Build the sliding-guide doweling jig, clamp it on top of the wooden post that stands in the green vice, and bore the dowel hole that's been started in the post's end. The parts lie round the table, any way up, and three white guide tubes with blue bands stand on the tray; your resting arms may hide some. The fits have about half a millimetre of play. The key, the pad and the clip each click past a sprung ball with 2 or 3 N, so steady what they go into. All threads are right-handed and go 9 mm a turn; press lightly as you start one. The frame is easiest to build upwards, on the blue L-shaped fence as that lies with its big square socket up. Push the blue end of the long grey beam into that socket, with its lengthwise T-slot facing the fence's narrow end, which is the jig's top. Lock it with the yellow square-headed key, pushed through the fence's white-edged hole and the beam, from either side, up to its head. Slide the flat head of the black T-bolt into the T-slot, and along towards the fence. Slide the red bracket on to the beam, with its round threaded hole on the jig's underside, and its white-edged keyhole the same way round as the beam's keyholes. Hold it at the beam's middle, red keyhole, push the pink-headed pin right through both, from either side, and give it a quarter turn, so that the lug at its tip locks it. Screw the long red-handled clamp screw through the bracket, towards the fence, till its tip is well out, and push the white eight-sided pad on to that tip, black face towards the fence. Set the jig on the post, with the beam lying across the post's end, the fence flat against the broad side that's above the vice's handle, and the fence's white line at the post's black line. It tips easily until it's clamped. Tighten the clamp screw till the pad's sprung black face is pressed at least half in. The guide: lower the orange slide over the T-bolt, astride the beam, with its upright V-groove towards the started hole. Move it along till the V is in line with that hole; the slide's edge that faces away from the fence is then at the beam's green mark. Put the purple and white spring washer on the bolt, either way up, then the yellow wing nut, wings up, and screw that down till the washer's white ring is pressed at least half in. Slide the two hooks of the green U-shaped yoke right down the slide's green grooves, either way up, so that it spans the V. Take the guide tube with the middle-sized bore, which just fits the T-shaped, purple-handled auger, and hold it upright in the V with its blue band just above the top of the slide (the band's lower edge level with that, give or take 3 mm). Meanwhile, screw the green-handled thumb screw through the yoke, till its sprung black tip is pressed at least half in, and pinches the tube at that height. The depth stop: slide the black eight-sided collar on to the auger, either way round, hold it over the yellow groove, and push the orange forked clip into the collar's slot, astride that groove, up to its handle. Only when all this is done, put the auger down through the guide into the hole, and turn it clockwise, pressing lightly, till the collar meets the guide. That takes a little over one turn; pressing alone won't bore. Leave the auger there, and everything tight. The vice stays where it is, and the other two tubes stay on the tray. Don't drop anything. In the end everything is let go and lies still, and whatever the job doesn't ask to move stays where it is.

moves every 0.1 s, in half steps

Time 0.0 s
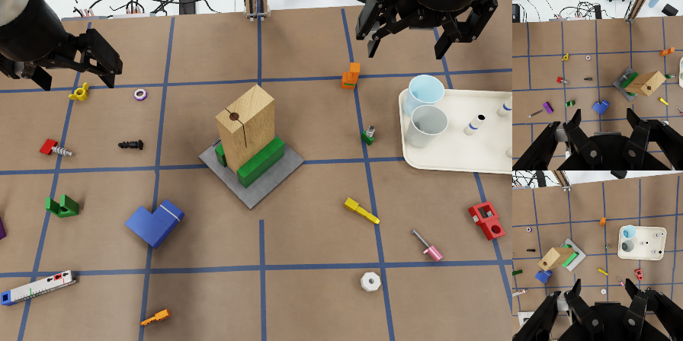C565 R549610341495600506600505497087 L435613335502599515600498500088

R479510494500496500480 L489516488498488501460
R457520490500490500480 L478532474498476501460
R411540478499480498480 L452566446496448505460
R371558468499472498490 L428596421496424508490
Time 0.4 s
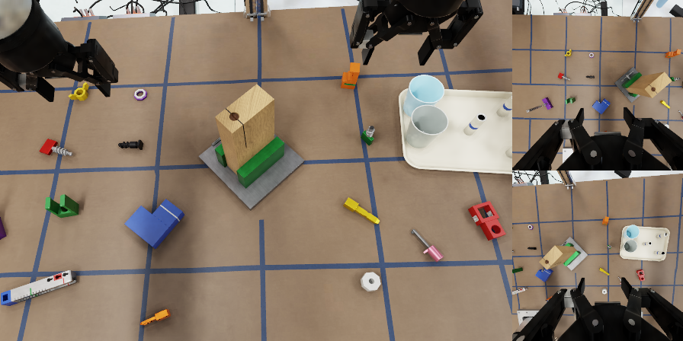C565 R544612340495600506600505501071 L433617332500599514600498510071

R336574460498464497494 L409620399495404511462
R315584452498460497500 L398638386496390512477
R304590450498458497500 L391646376498384516490
R297592447498458497500 L389652372501380516492
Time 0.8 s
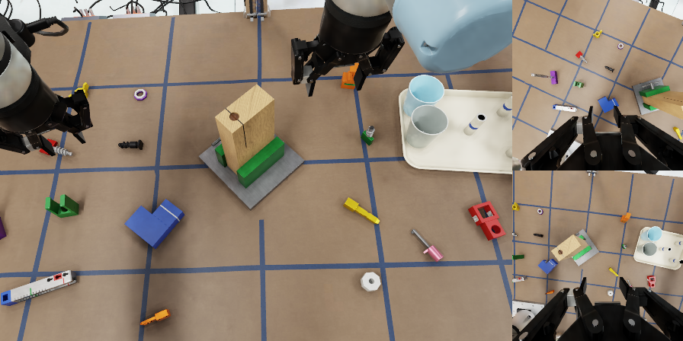C565 R523621335496600504599504516068 L421633319490599510586504551041

R294596447498456497500 L388654371502380518500
R294598447498456497500 L387654369505380518500
R297604447498456497500 L387654369506380520500
R300610448498456497500 L387654369509380521500
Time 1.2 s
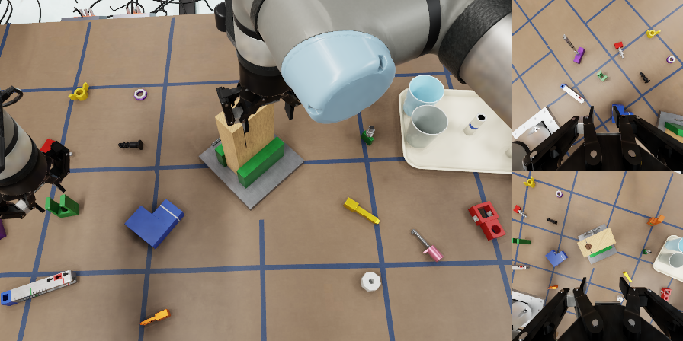C565 R498633329496600502594503534068 L408651304479598503551508586040

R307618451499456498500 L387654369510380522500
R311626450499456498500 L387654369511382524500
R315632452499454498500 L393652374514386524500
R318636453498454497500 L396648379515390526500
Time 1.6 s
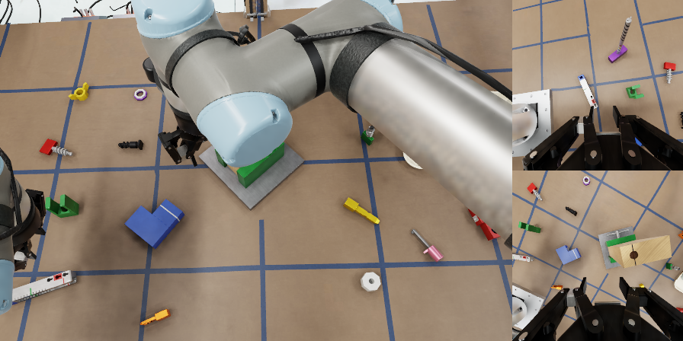C565 R475648323497600501586502551068 L394670289470595495503506600040

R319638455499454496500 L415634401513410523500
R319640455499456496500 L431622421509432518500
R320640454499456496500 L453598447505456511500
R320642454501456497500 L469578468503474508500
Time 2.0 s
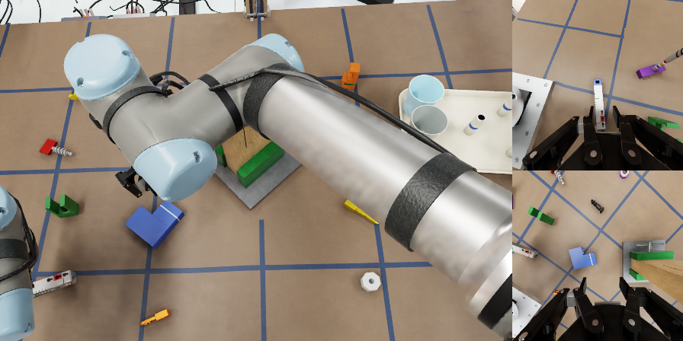C565 R454665318499600500575501566068 L385685279465593489471501596040

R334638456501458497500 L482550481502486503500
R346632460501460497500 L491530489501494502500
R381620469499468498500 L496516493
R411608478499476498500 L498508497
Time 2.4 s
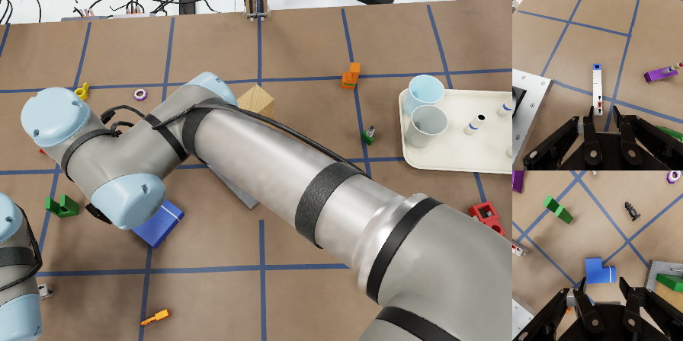C565 R435680313500600500563500577068 L383690277465593488468500595040

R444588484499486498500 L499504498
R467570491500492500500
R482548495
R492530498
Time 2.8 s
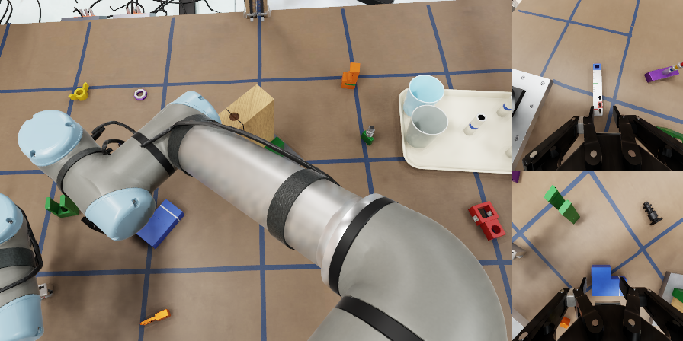C565 R430689312500600500560500580068 L383690277465593488468500595040

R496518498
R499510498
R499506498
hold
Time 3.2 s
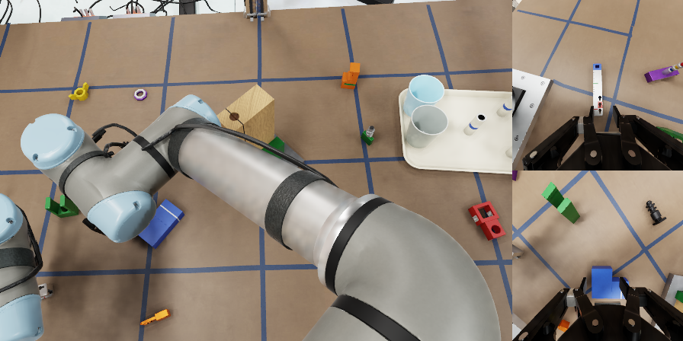C565 R430691312500600500560500580068 L383690277465593488468500595040

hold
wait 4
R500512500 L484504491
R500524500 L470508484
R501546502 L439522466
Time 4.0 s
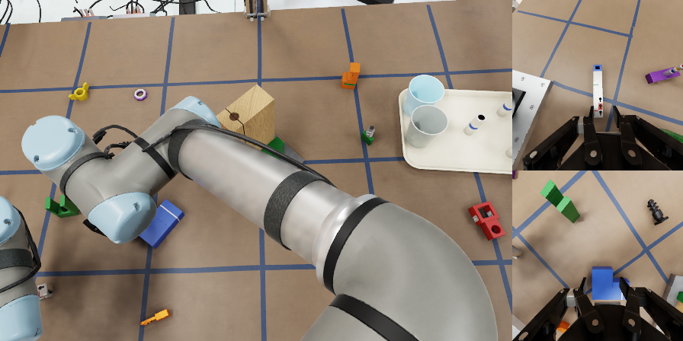C565 R430692312500600500560500580068 L382691276465593488467500595040

R501566502500502500500 L416532453
R501566502 L415548451
R501562502 L421560457
R503546501 L442560467
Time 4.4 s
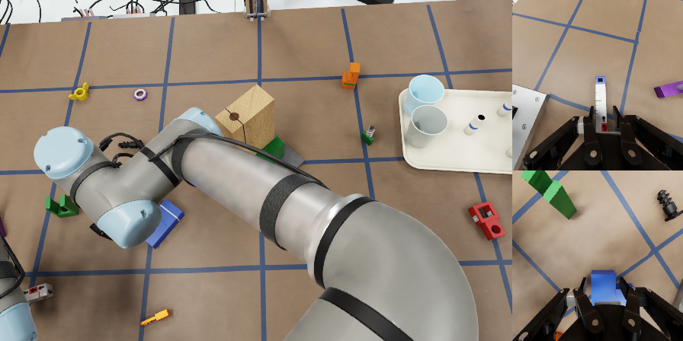C565 R430699312500600500560500580068 L372696271465593488467500595040

R503534501 L458556477
R501522502500502500460 L474542486
R501512502500502500460 L484530491
R501506502500500500460 L492520496500500500460
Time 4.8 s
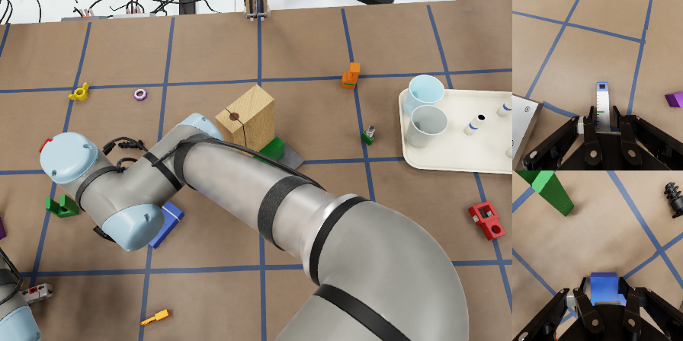C565 R430703312500600500560500580061 L368701269465593488467500595040

R501504502 L496512498500500500460
R501502502500500500460 L499506498500500500460
R501502502500500500460 L499504498
R501502502500500500460 L499502498500500500470
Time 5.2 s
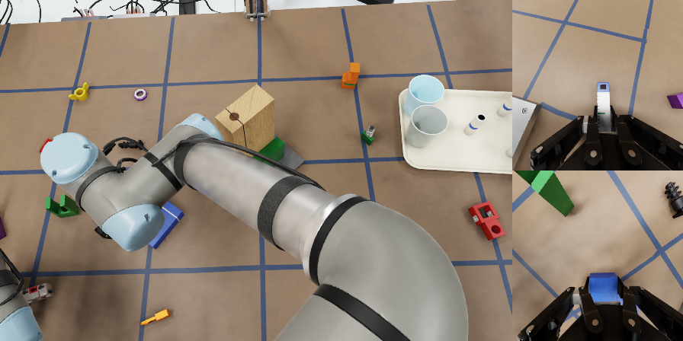C565 R430703312500600500560500580053 L367702269464593488467500595025

L500502500500500500475
L502502499500500500475
L502502499500502500475
hold
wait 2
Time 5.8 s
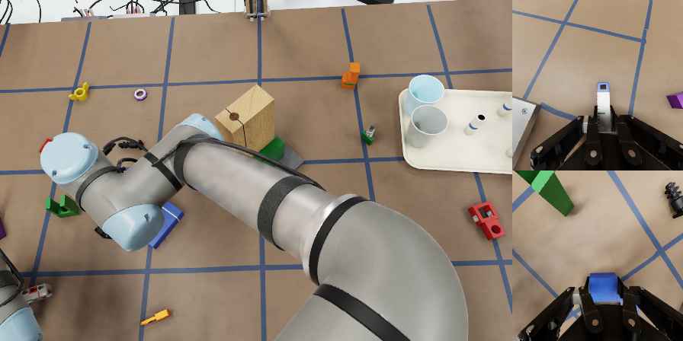C565 R430703312500600500560500580053 L367702269464593488468499595025

hold
hold
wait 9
R501492502 L502490499
R501480502 L502478499
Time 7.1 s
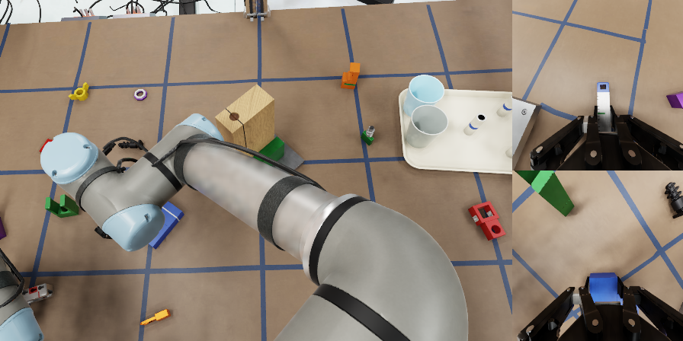C565 R430703312500600500560500580053 L368702268464593488468500595025

R501440502 L502446499
R501402502 L498414501
R508374504518520527490 L505402511507490496490
R516362506533540553490 L513400520513480491490
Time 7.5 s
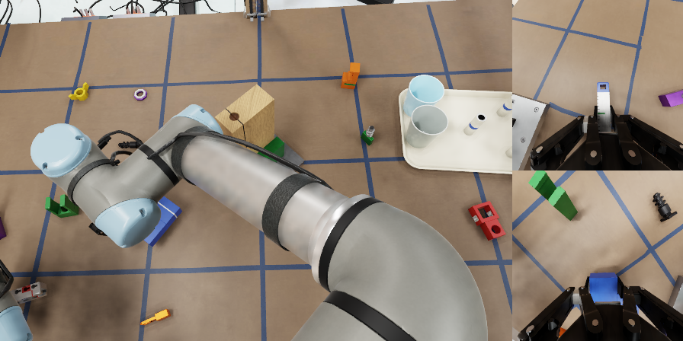C565 R430694312498600501562500579053 L368694269465593488468500595025

R530362506545556578490 L535422549524464482490
R543364507551566596490 L556444573531450475490
R557366506553568609490 L586454608539430462490
R565364505551566617490 L610458633543414452490
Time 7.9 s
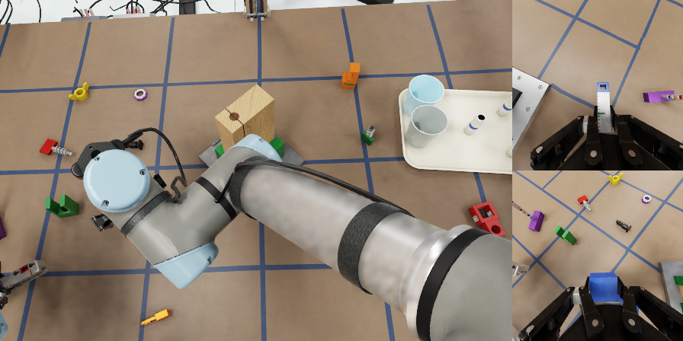C565 R434680313467591525578511562053 L374686276477597494450493586025

R574362503550560623490 L630444649542400441490
R580358502550556630490 L643428654537390432490
R587350500549548638490 L655414654527384425490
R593344499550542644490 L660402651518380418490
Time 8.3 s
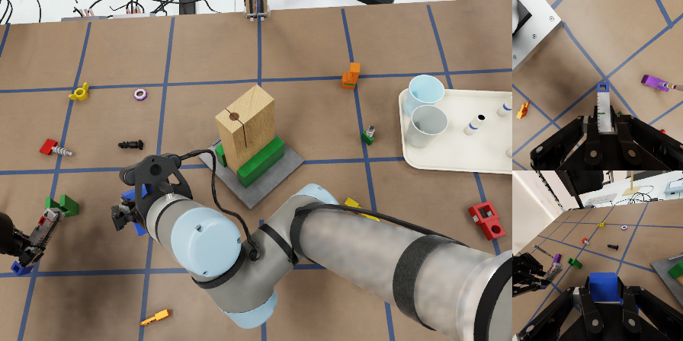C565 R440667314441564549579536549053 L391679295503600507417499555025

R595344495550532644490 L666394645507380413490
R598348492549524643490 L668390641498380410490
R589364489545516626490 L669384635486384406490
R582382486540510608490 L670380630476386403490
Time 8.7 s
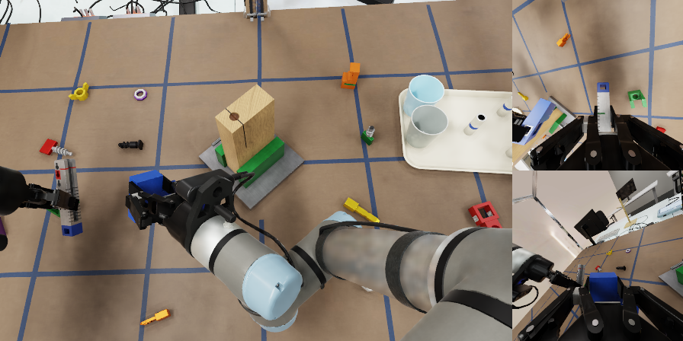C565 R447653316427523564562561549053 L411667312534593517406533509025

R567412485531506580490 L660376617467396404490
R548442485521502553490 L649372605460404407490
R528470488513500530490 L631384581459420417490
R516484494506500516490 L616396562460434426490
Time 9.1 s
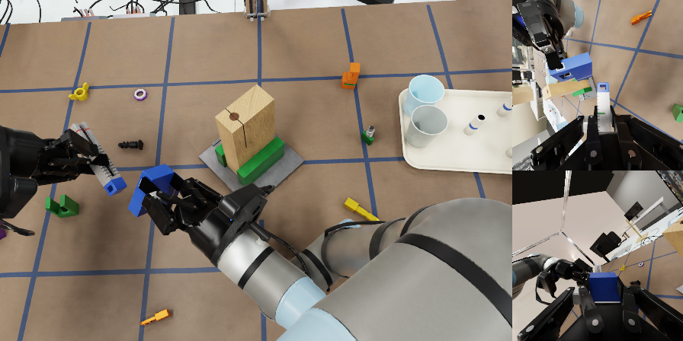C565 R454644314425496566545570555053 L429653325559577524430563467025

R508492497503500508490 L596426530470454448490
R504496499 L582450503481472467490
R503496501 L561472491490484481490
L544484483494492492490
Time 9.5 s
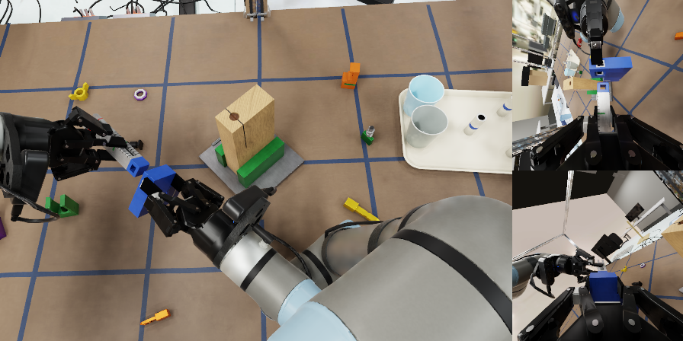C565 R454644313425494566544571556053 L439646327568569527448570451025

L527492487
L516496492
L508496494
L505498497
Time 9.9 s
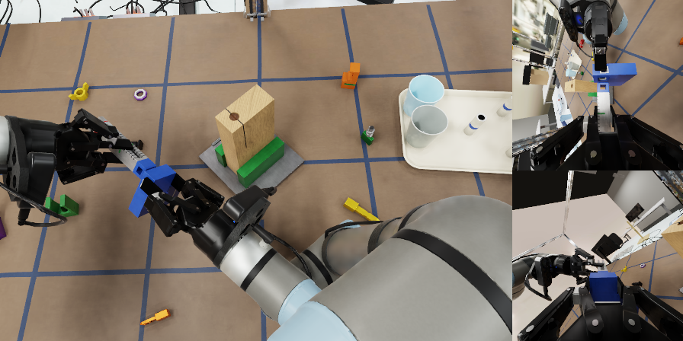C565 R454644313425494566543571556053 L442645325568568527449570450025

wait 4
L502498499502500499490
L502498496502500496490
L502498496
L501498494504500495490
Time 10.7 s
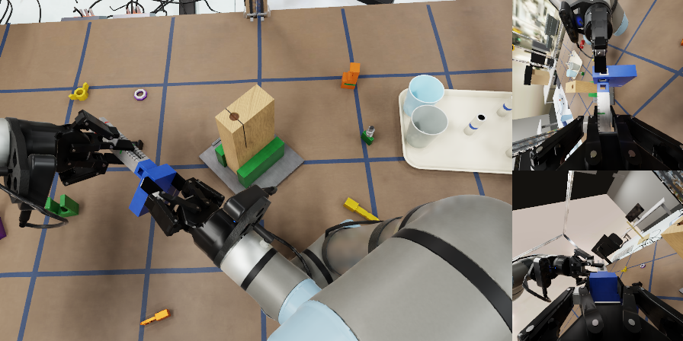C565 R454644314425494566543571556053 L442645325569567527450571451025

L501500494503500493490
L501500494503500493490
L503500493
L504500495
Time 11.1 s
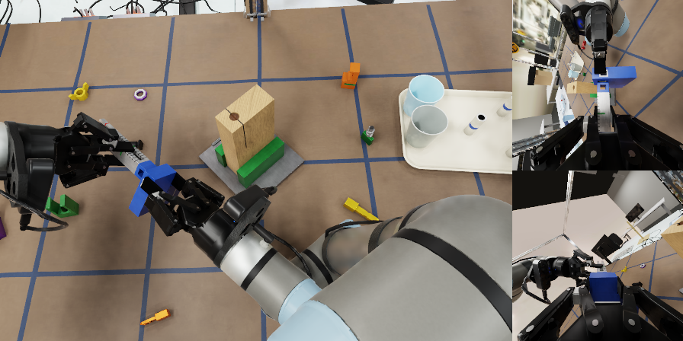C565 R454644314425494566543571556053 L443645324570565528452573451025

L504500495
L504500495
L504502495
L504502495
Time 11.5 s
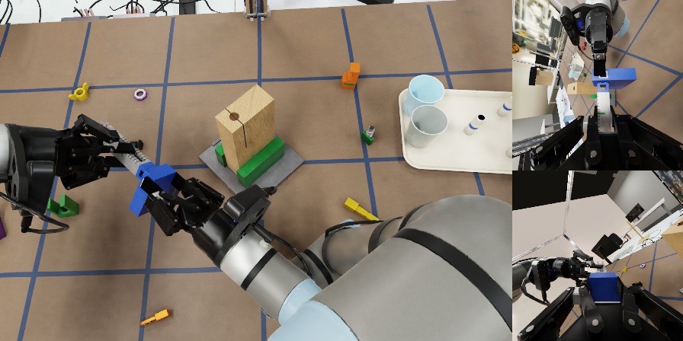C565 R454644314425493566543571556053 L443645323571565528452573452025

L505500497
L505500497
L505500497
L505500497
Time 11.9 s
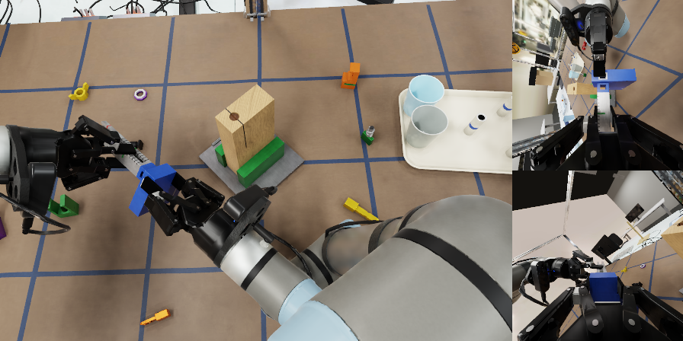C565 R455643314425493566543571556053 L444645323571565528452573452025

L506500494499500503490
L506502494498502504490
L507502493497502507490
L506502494497502507490
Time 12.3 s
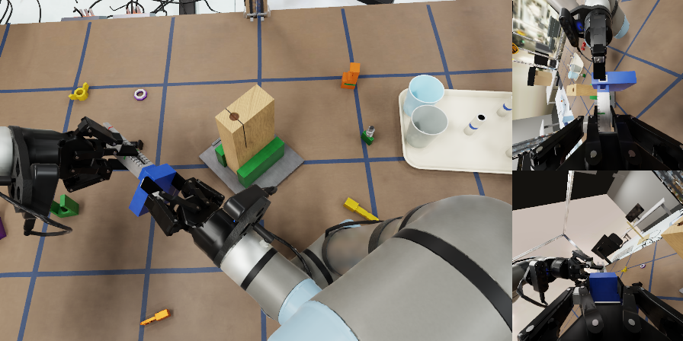C565 R454644314425494566543571556053 L445645322570566528451572451025

L504500495499502506490
L504500495497502502490
L505498497494500499490
L505498497494498494490
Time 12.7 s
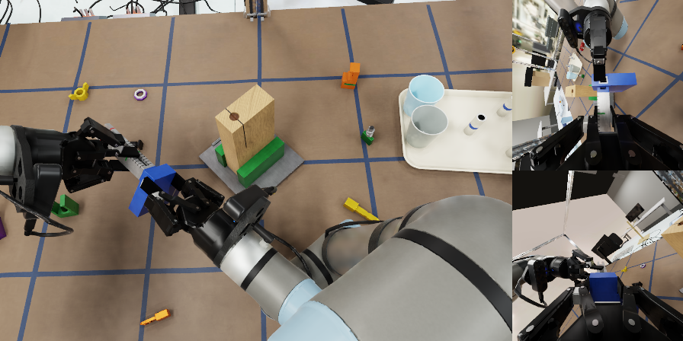C565 R454644313425494566543571556053 L445645322569567527450571451025

L505498497496496493490
L505498497497496495490
L505498497
L507498496502500499490
